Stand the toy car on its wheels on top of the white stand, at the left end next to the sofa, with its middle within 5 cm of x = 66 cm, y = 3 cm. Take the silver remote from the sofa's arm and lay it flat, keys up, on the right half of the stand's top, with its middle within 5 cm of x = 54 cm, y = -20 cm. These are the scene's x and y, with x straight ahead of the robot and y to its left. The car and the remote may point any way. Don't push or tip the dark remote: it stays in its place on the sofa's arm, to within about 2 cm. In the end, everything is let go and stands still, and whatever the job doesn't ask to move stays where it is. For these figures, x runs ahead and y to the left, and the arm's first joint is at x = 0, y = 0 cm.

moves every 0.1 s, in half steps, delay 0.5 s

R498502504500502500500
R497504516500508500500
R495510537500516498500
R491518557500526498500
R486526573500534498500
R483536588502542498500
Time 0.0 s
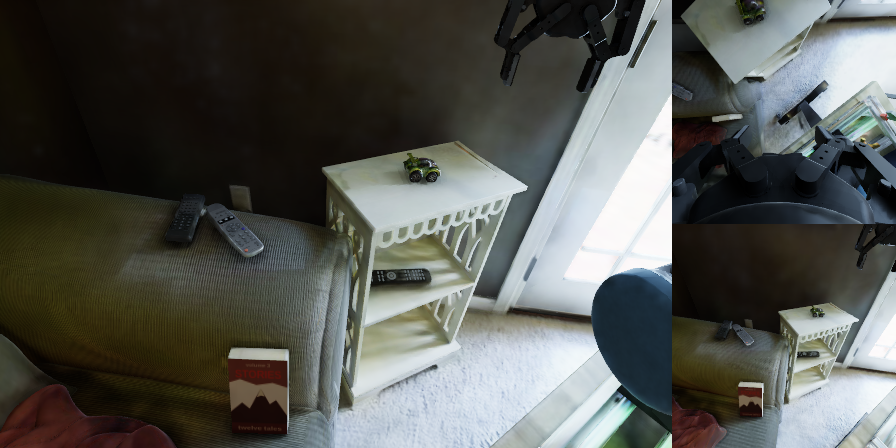C538 R567539368499600494598500482085

R482544598502548498500
R481556606502552498500
R480564612500554498500
R478576616500558498500
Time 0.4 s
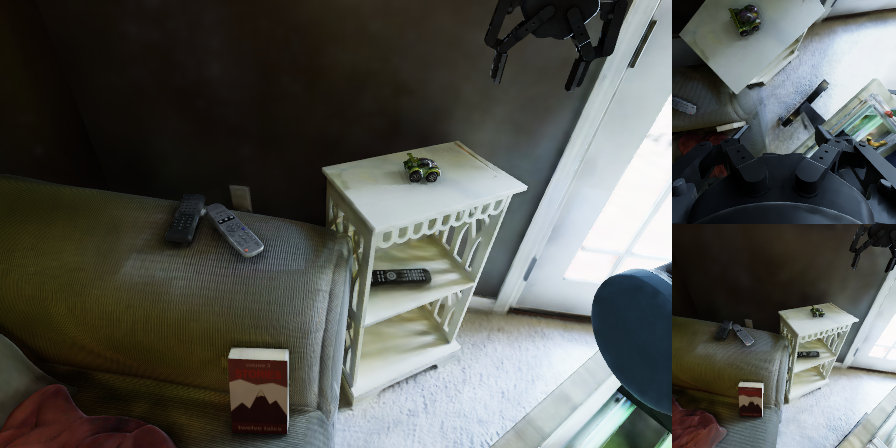C538 R566541376499600495596499471085

R478584614502560498500
R477594610502560498500
R477600604502558498500
R478604596500558498500
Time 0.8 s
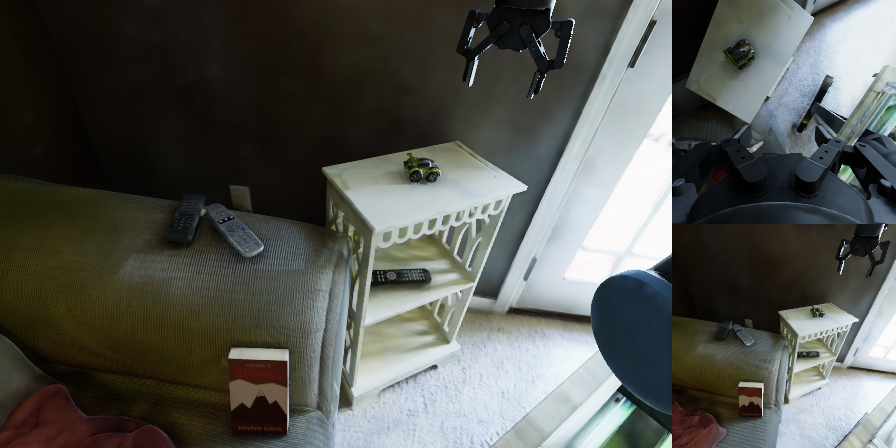C538 R563549394499600497582499443085

R481604586500556498500
R482602576500552498500
R484596566502546498500
R487588553502538498500
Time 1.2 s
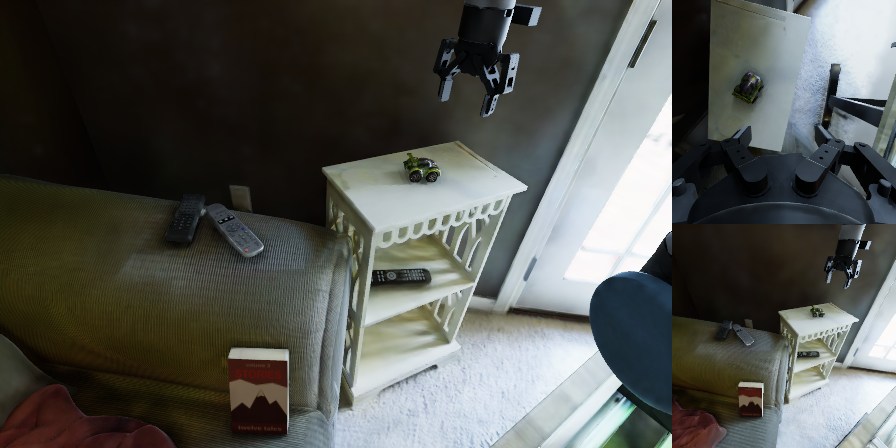C538 R558567418499600498551499414085

R489574541500532500500
R492558527500524500500
R495536514500514500500
R498518504
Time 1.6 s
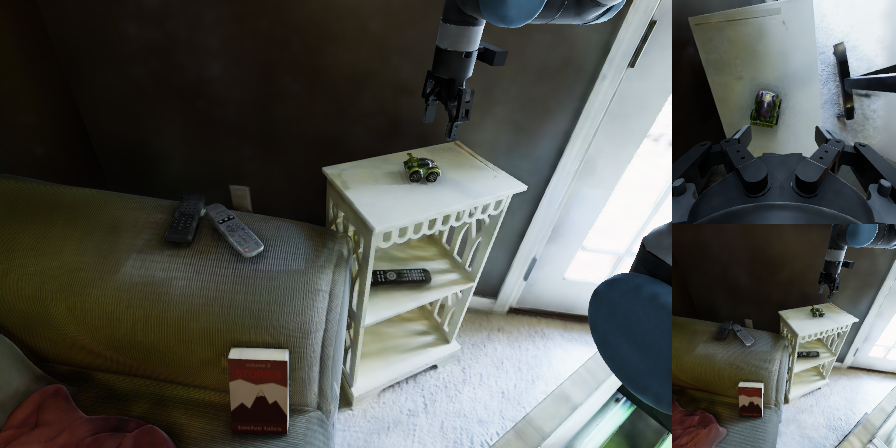C538 R555585433500600500520500402085

R500508500
R500506498
R500504498
R500504498
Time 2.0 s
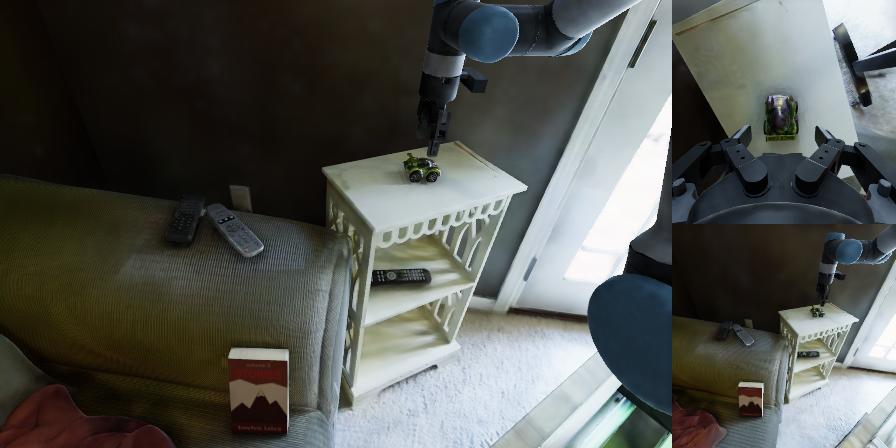C538 R554594439500600500504500400085

R500504498
R500504498
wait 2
R502512500
R504524500498498500500
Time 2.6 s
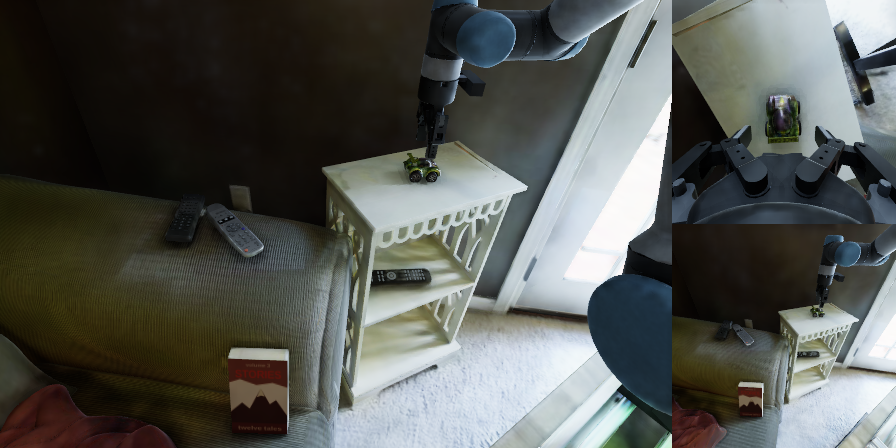C538 R554596439500600501503501400085

R504532500498496500500
R504534500500494500500
R504534502
R504534502
R504532500
R504534498
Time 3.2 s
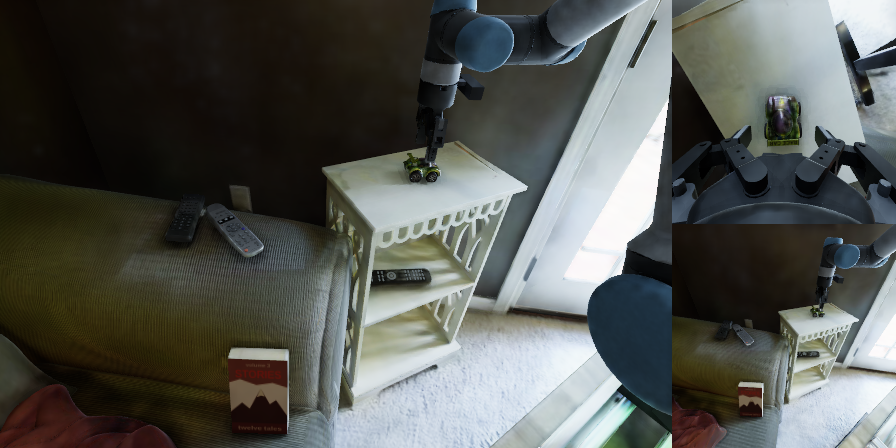C538 R554599440500600500504500400085

R504530498
R504526500
R504518500
R504514500
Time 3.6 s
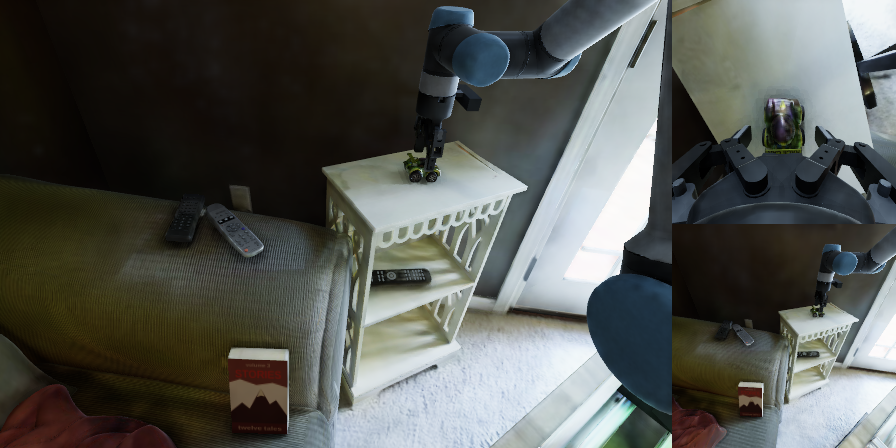C538 R554604440500600500506500400085

R504508498
R502504500
R502502500498500500460
R502500500498500500460
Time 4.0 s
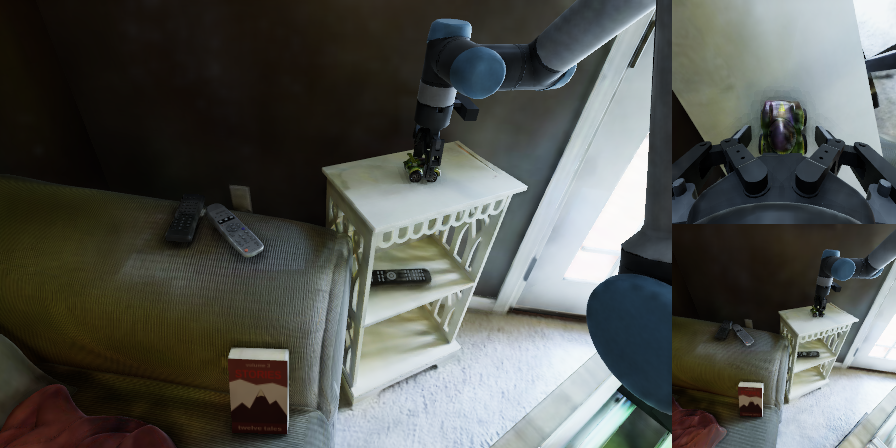C538 R554609440500600500506500400085

R502500500500500500460
R502500500500500500460
R502500500500500500460
R502500498500500500460
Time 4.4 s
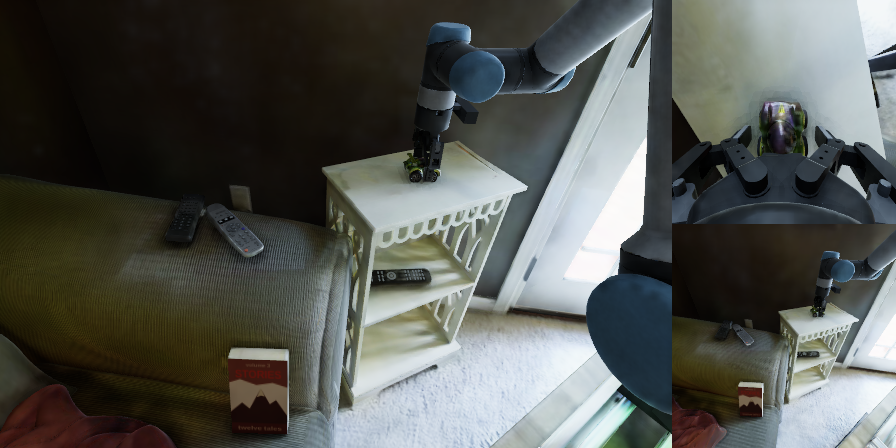C538 R554610440500600500506500400084

R500500498500500500460
hold
hold
hold
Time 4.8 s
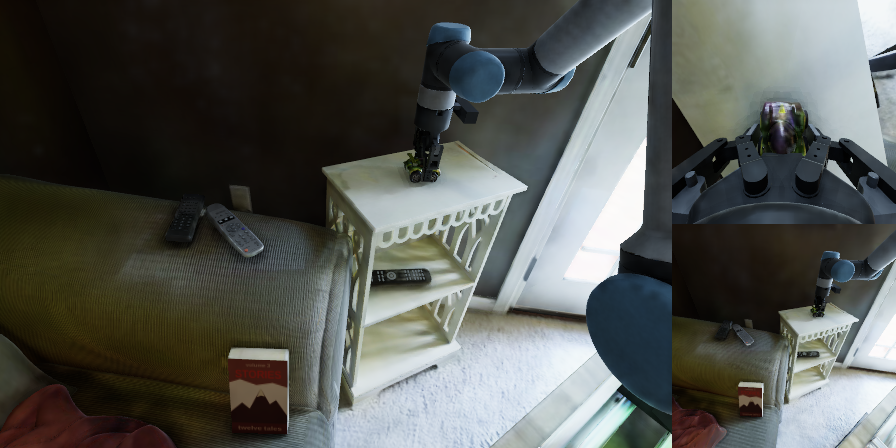C538 R554610440500600500506500400061

hold
R500478498
R498456498
R482436500
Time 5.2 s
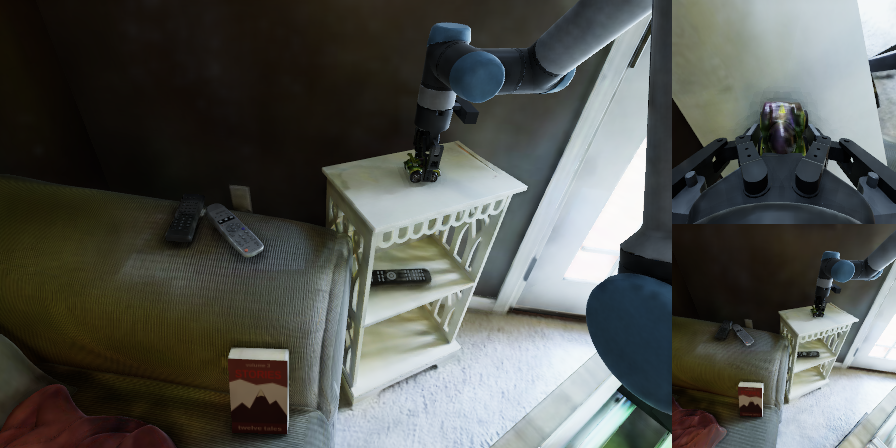C538 R554610440500600500506500400061

R468432501
R474452500
R488476501
R498492502
R498494502
R498494502
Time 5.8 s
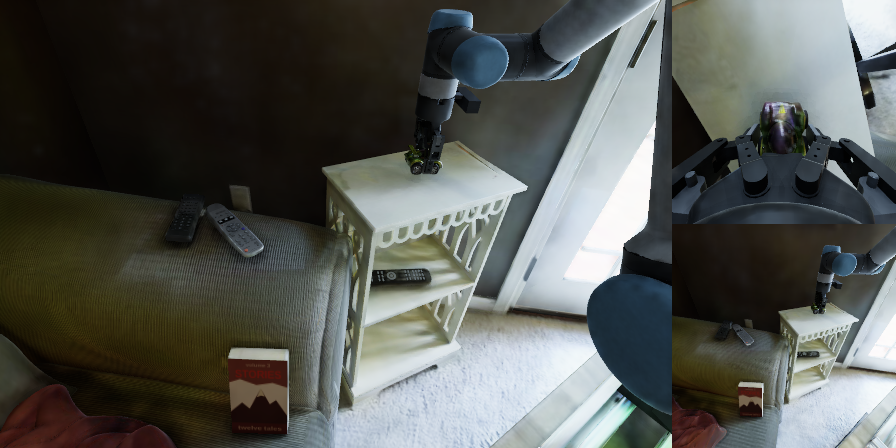C538 R553603439500600499506499400061

R498494502
R498496502
hold
hold
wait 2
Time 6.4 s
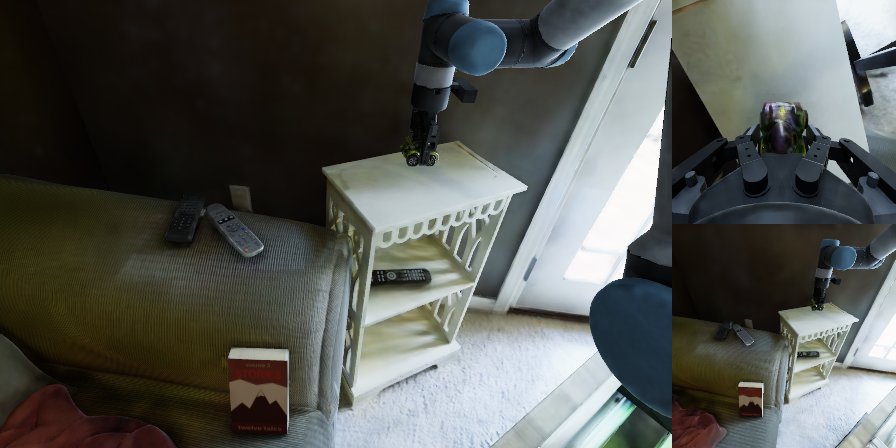C538 R551599439500600500506500400061

R492500501
R474504500500508500490
R446512501500520500490
R422522499500530500490
R403530496498534500490
R397532493498536500490
R397534489498536500490
R406532484500534500490
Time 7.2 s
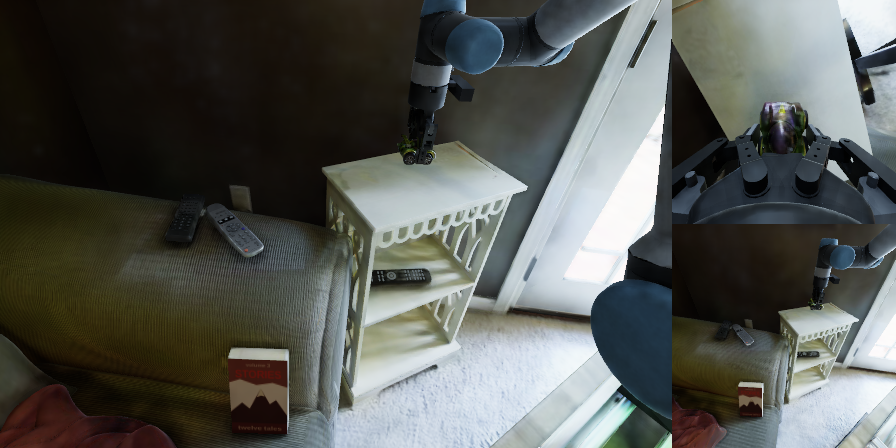C538 R548599440500600500503500400061

R422530485500526500490
R451522488500516500490
R480514496498506498490
R496508498
